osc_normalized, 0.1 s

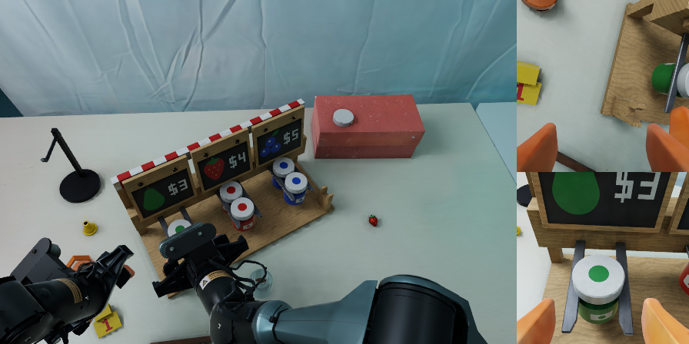R 299 63 112, 77 40 -50, 47 -89 1, 63. L 215 176 145, 45 -14 -88, 61 -68 42, 63. Camera -13 -46 746, 59 -3 -80, -5 -100 0

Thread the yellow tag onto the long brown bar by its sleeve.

[0.000, 0.000, 0.000, 0.000, 0.000, 0.000, -0.28, -0.022, 0.029, -0.073, 0.085, 0.035, -0.040, -0.27]
